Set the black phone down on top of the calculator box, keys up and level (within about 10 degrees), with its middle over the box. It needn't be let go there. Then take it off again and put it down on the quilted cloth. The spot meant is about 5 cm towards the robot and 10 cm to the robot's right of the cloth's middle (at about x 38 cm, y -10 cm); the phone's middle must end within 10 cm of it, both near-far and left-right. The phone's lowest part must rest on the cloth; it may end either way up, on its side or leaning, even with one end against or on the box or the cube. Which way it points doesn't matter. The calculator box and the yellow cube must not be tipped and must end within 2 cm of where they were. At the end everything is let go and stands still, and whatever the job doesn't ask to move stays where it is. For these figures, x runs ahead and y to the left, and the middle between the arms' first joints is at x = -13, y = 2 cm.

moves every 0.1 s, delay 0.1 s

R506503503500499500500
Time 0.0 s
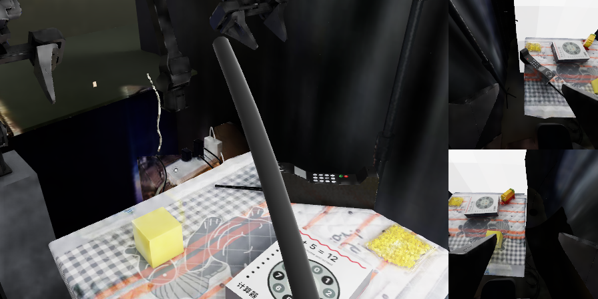C530 R435555365552564443427499432086 L525557451550566444427498432087

R512506505500497500500
R524512511501494500500
R532516514501493500500
R544521521501490500500
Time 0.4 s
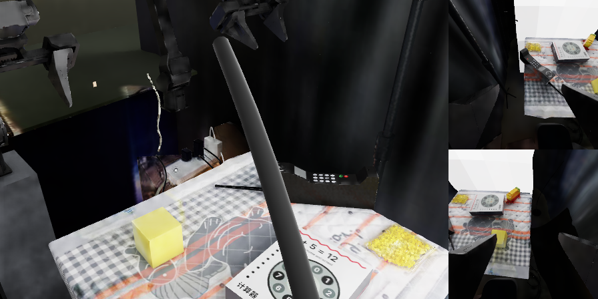C530 R441558368555564447431499427086 L525557451550566444427498432086

R551524524500488500500
R554527525500488501500
R554526524500488501500
R554526525500488501500
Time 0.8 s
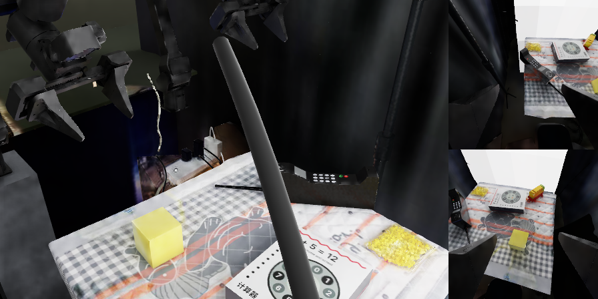C530 R461568378562565457444498417086 L525557451550566444427498432086

R554525525501488500500
R555524525501488500500
R555524525500487500500
R556524526500487501500
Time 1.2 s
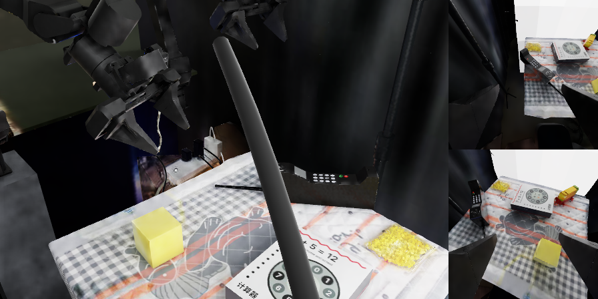C530 R483579389568566468459499409086 L525557451550566444427498432086

R556524526500488501500
R556523525501489501500
R556522526501489501500
R557520524500489501500
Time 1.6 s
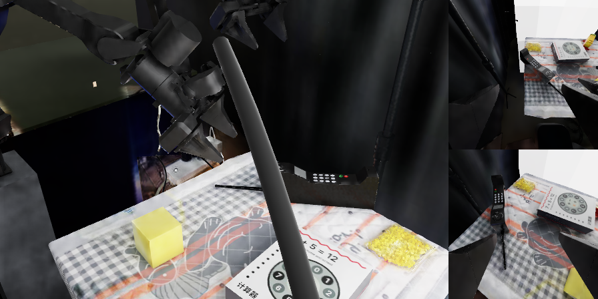C530 R505589400571567480474499403086 L525557451550566444427498432086

R556519523500490502500
R550516518500493502500
R544513511500495501500
R532510504
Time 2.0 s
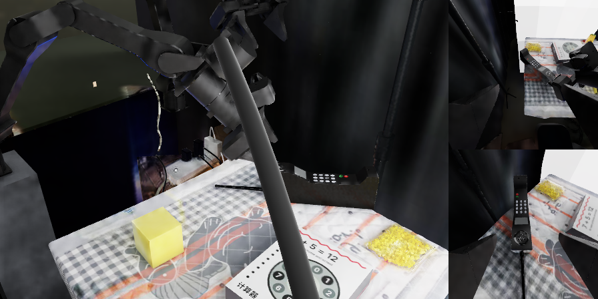C530 R526597409571569489486498401086 L525557451550566444427498432086

R522507500
R510503498
R503501499
hold
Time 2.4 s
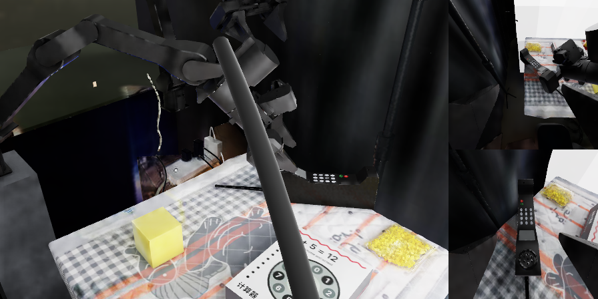C530 R534600409571569490488499401086 L525557451550566444427498432086

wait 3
R501505499500500500482
R502511499500500501482
R504521499500500501494
R505527499500501501507
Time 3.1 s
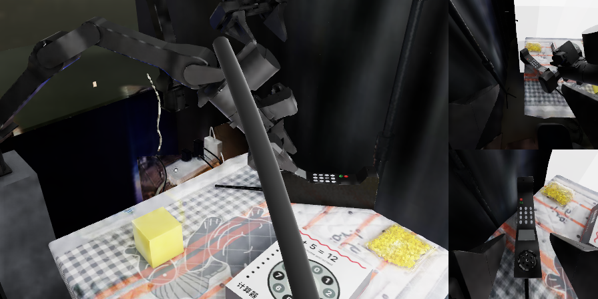C530 R534602409571570490488499401065 L525557451550566444427498432086

R505527499
R504526500501500501500
R503518500
R502513500
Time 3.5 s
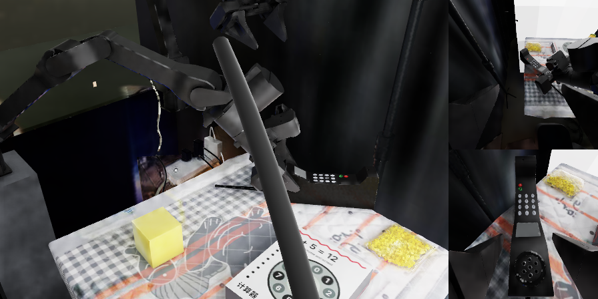C530 R536613408570570490488498401068 L525557451550566444427498432086

R501506500500500501460
R500503500500500501460
R500500501500500500460
R500500500500500500466
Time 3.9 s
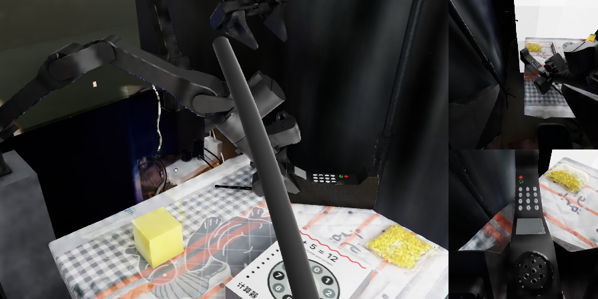C530 R536615408570571490488499401035 L525557451550566444427498432086

R501500500500500500467
R501501500500500500467
R500500500500500500467
R499494499
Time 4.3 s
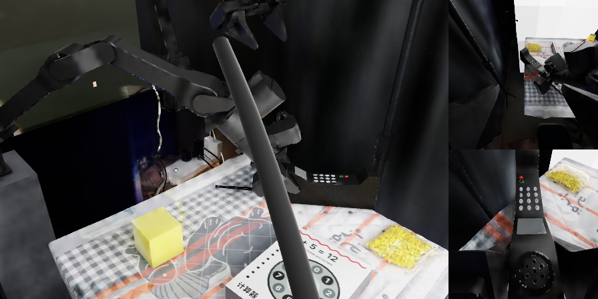C530 R536615409570571490488499401034 L525557451550566444427498432086

R499488499
R494483489
R492479483500499499490
R492483483
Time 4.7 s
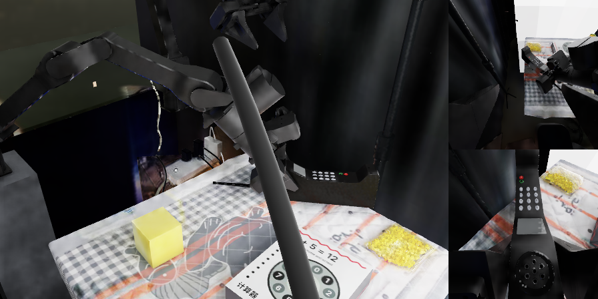C530 R535611406569572490487498401034 L525557451550566444427498432086

R493490486
R496494494
R499496499
R501498501
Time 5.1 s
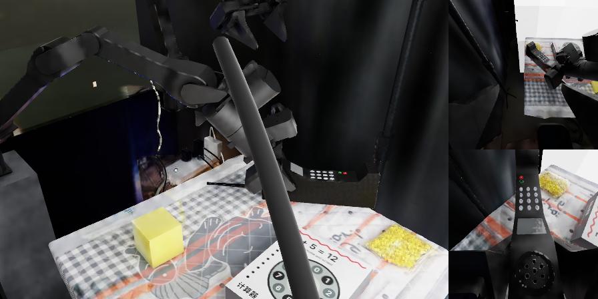C530 R532608401569571491488499401034 L525557451550566444427498432086

R501498500
R500498500
hold
R500498500
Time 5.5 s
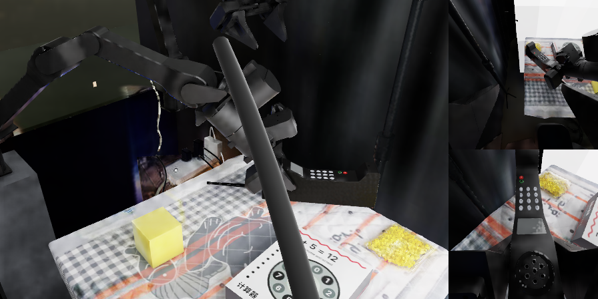C530 R532608401569572491488499401034 L525557451550566444427498432086

R501498501
hold
R501498500
R500498500
